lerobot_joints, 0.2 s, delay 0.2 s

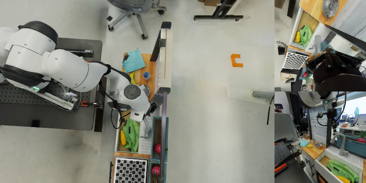R joints -12 38 -1 -110 -16 166 58, 676 -153 230, 27 -14 -95, 81 57 15, 1. Camera 620 -272 1318, -2 22 -98, 99 10 0
{"j1.pos": -12.2, "j2.pos": 38.1, "j3.pos": -0.9, "j4.pos": -110.1, "j5.pos": -16.3, "j6.pos": 165.7, "j7.pos": 58.2, "grip.pos": 1}

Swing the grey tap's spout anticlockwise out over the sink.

{"j1.pos": -10.2, "j2.pos": 43.3, "j3.pos": -3.0, "j4.pos": -104.6, "j5.pos": -16.6, "j6.pos": 164.0, "j7.pos": 60.4, "grip.pos": 0}
